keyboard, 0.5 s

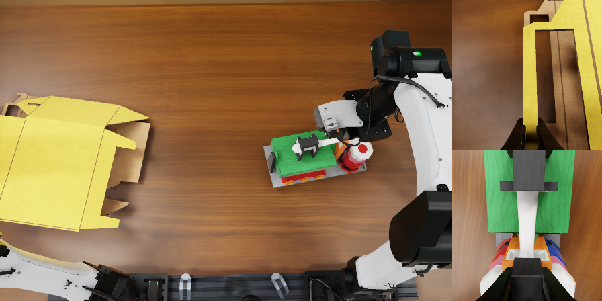R 250 748 283, -18 98 -7, -19 3 98, 20. L -589 826 251, 7 73 68, 99 3 -13, 9. Camera 917, 0 95 31, 100 0 0

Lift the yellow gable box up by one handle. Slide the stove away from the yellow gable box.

R> f4 s1 x20 L> f2 x9
